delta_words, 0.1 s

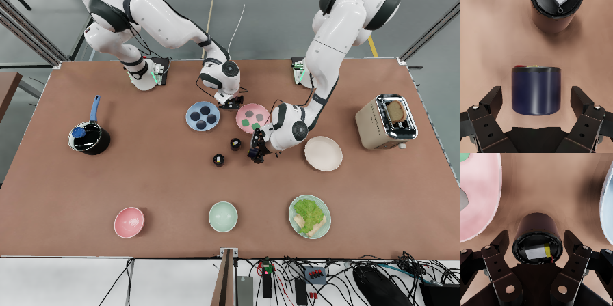R -9 918 630, -1 98 17, -100 0 -2, 79. L 120 898 322, -34 93 10, 27 -1 96, 79. Camera 940, -1 94 33, 100 1 0

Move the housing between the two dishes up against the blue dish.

R tipaway 0 close 40 L left 3 down 6 near 6 tipnear 1
